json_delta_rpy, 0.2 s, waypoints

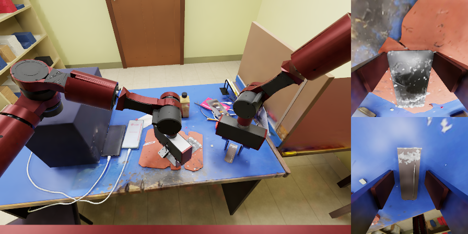R 480 -225 20, -1 0 -100, -48 -88 0, 48. L 442 21 21, -1 0 -100, 77 64 0, 67. Base. Camera 94 -1 605, 70 1 -71, 0 -100 -2

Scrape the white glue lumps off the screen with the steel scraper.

{"right": {"position": {"x": 0.8, "y": -0.1, "z": -1.6}, "rotation": {"roll": -0.1, "pitch": 0.0, "yaw": 0.0}, "grip": 0.51}, "left": {"position": {"x": -0.1, "y": 0.0, "z": 0.3}, "rotation": {"roll": 0.1, "pitch": 0.0, "yaw": 0.0}, "grip": 0.29}, "base": {"forward": 0.0, "left": -0.1, "turn_left": 0.0}}
